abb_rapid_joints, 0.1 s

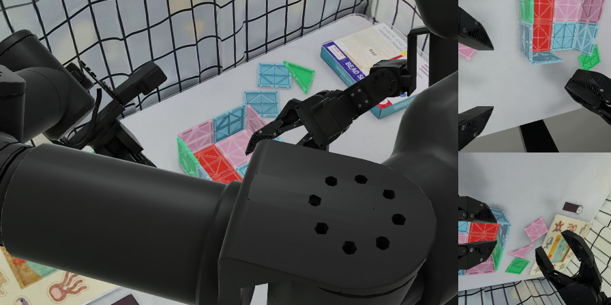R joints -23 -50 60 -138 14 44 33, 358 10 148, 37 62 -69, 85 7 52, 29. L joints -96 39 -125 -83 51 18 -69, 377 160 122, -49 -39 -78, -87 16 47, 87. Camera -108 381 872, 53 -36 -77, -56 -83 0
T_ROB_R: MoveAbsJ [-23.4,-50.3,59.6,-138.3,13.7,44.1,32.9], vmax, fine, tool0;
T_ROB_R: g_MoveTo 28.8;
T_ROB_L: MoveAbsJ [-95.6,39.2,-124.8,-82.8,51.4,18.1,-69.5], vmax, fine, tool0;
T_ROB_L: g_MoveTo 86.7;

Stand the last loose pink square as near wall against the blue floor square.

T_ROB_R: MoveAbsJ [-23.6,-51.5,65.2,-143.3,23.6,45.6,29.7], vmax, fine, tool0;
T_ROB_R: g_MoveTo 29.5;
T_ROB_L: MoveAbsJ [-96.9,38.8,-126.3,-85.3,44.6,15.1,-66.6], vmax, fine, tool0;
T_ROB_L: g_MoveTo 87.7;
